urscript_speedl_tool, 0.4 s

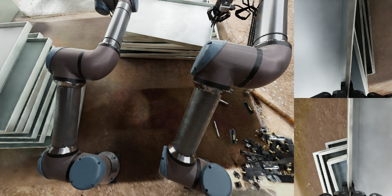R 397 524 739, 3 100 9, -95 0 32, 5. L -179 537 934, 17 85 50, -95 0 32, 4. Camera 750, -3 91 42, 100 3 0

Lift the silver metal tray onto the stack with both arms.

speedl(in_tool([-0.001, 0.002, 0.001, 0.00, 0.00, -0.01]), a=5) # right
rq_move(161) # right
speedl(in_tool([-0.002, -0.002, 0.001, 0.00, -0.01, 0.01]), a=5) # left
rq_move(163) # left
